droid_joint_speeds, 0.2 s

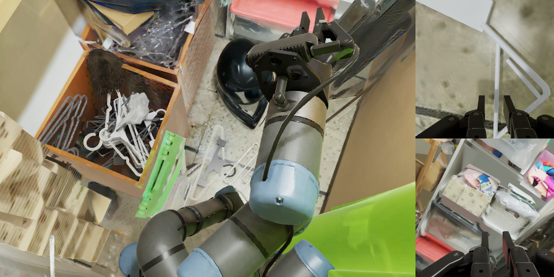R joints -28 -93 -21 -84 35 -21, 476 -56 997, 98 10 -17, 18 -82 55, 17. L joints -129 -107 -124 -31 104 47, 347 -173 24, 26 9 -96, -96 -5 -26, 22. Camera 87 -28 1445, 31 12 -94, 36 -93 0

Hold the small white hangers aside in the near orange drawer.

[0.00, 0.00, 0.00, 0.00, 0.00, 0.00, 0.79, -0.04, 0.45, -0.28, 0.06, 0.47, -0.18, 0.74]
